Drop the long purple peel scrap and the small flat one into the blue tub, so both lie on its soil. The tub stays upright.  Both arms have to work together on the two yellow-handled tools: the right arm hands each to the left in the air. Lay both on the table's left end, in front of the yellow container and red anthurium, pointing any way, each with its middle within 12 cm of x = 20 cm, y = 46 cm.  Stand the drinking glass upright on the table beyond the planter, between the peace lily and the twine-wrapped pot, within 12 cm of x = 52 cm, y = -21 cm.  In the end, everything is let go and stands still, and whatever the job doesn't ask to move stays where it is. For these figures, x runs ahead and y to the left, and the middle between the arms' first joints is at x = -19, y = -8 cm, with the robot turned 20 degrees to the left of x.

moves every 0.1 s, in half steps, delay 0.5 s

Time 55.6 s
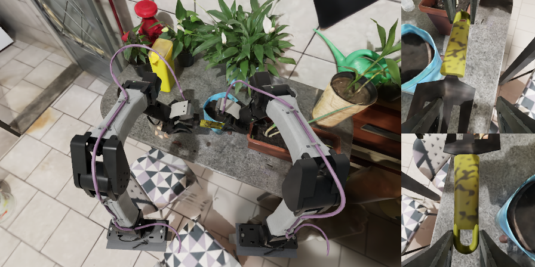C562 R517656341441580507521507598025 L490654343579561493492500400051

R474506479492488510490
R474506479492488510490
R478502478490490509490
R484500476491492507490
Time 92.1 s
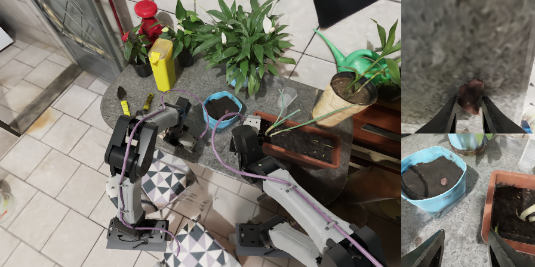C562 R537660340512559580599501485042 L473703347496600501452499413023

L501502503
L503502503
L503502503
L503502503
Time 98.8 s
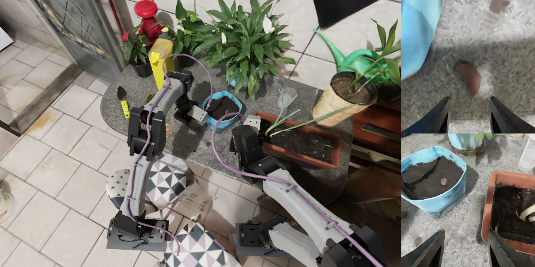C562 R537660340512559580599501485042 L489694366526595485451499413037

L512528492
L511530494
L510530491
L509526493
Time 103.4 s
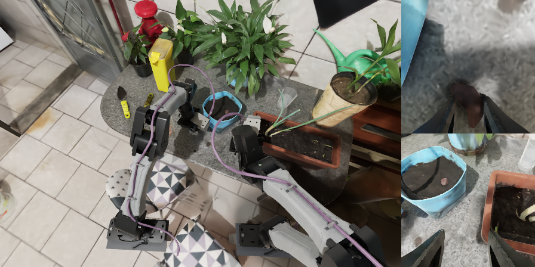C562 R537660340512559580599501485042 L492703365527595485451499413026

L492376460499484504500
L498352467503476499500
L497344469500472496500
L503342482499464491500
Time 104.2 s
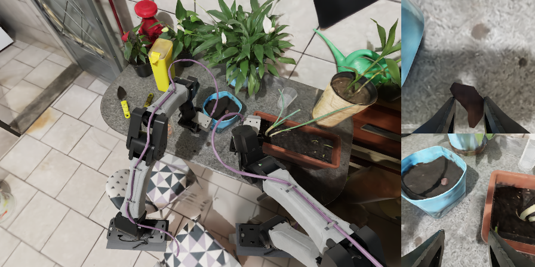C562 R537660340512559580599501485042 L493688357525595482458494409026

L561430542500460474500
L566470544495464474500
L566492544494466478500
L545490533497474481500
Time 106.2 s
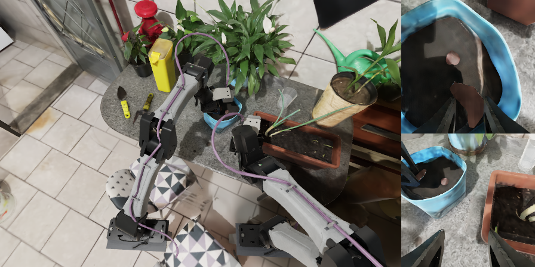C562 R537660340512559580599501485042 L517675374551586500507496400026

L502458512510498491500
L501458509508498490500
L499460508507498492500
L500462506507500494500
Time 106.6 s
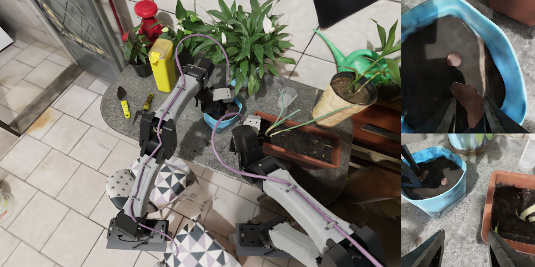C562 R537660340512559580599501485042 L517676374551586500508495400026

L499474504505500498500
L499488504
L497496503
L497496503
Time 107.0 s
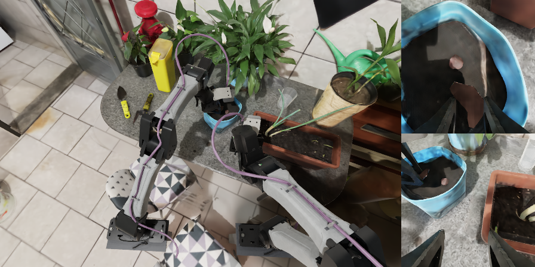C562 R537660340512559580599501485042 L518674375553585501508497400026

hold
L496504500
L496506499
L496508500
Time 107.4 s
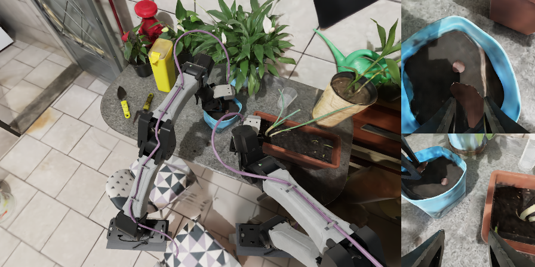C562 R537660340512559580599501485042 L519671375555584503508499400025

L497508501
L497508501
L497508501
L498506499
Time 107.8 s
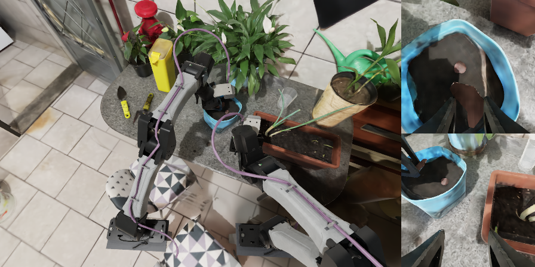C562 R537660340512559580599501485042 L518670375555584503508499400025

L498506499
L498506499
L498506499
L500506500
L500506500500500500519
L500504500500500500519
L500502500500500500513
L501494503
L501494503
L501492503
L501494503
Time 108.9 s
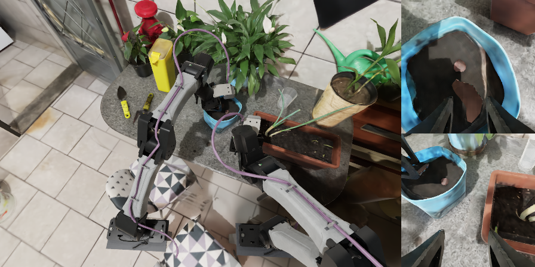C562 R537660340512559580599501485042 L518671375554584503508498400043

L501494503
L496492499
L490488494500496500500
L476480480500492500500
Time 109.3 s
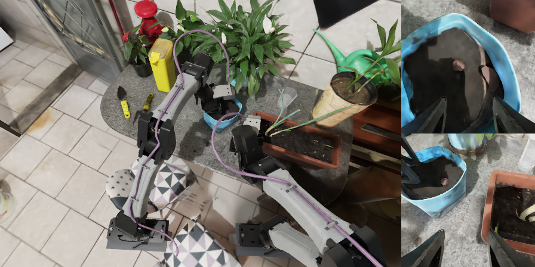C562 R537660340512559580599501485042 L518672375554584503508498400044

L463472468498488499500
L454464460501484498500
L449458460504480495500
L451466461504480495500
L460474467504480495500
L469484475504484495500
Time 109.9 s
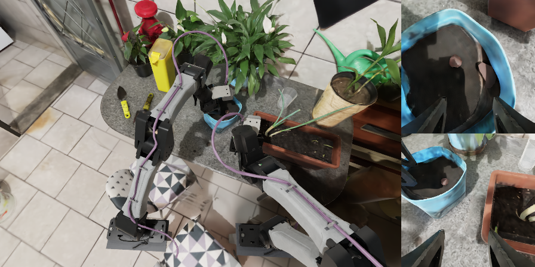C562 R537660340512559580599501485042 L515671371553585502510496401044

L482496486501488496500
L485500490501490498500
L485500490501490498500
L483500483501492498500
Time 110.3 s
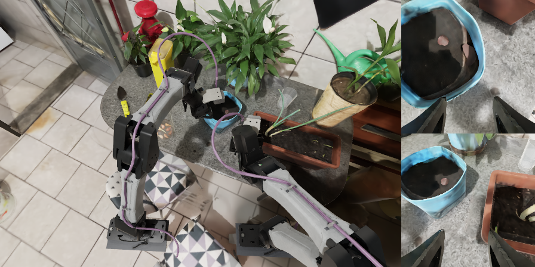C562 R537660340512559580599501485042 L506664363554584508519497402044

L484496485501492498500
L487494488503494499500
L490500492501494498500
L488504491500494500500
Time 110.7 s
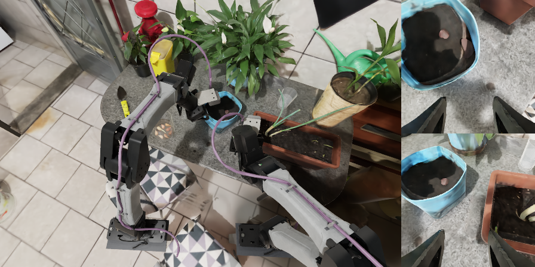C562 R537660340512559580599501485042 L503663360555583512524498403044

L487504488498494499500
L489502489
L494502493
L497504497
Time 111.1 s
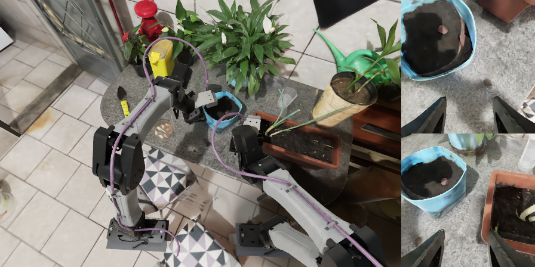C562 R537660340512559580599501485042 L500661358555582514527499404044

L499506497
L499508497
L499508497
L499506497
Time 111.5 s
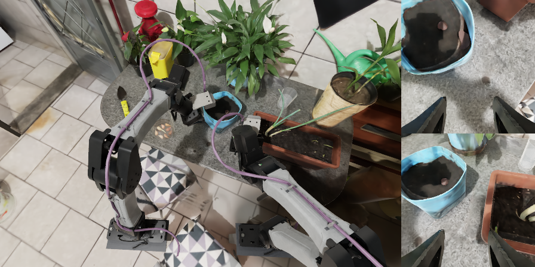C562 R537660340512559580599501485042 L499660356555582516528499404044

L498504499
hold
hold
hold
hold
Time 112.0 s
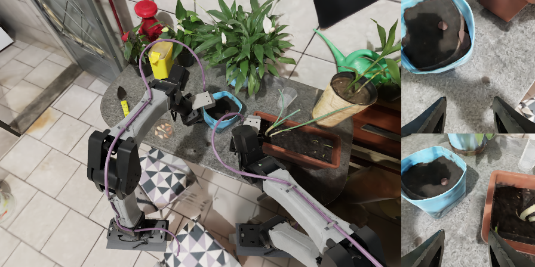C562 R537660340512559580599501485042 L499661356555582515529498404044

hold
hold
hold
hold
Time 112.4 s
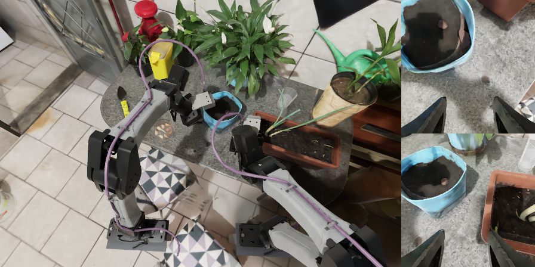C562 R537660340512559580599501485042 L499661356555582515529498404044

hold
hold
hold
hold
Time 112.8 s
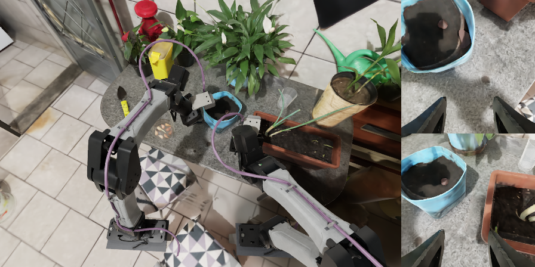C562 R537660340512559580599501485042 L499661356555582515529498404044

hold
hold
hold
hold
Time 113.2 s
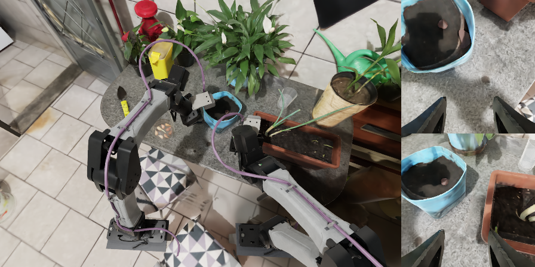C562 R537660340512559580599501485042 L499661356555582515529498404044

done
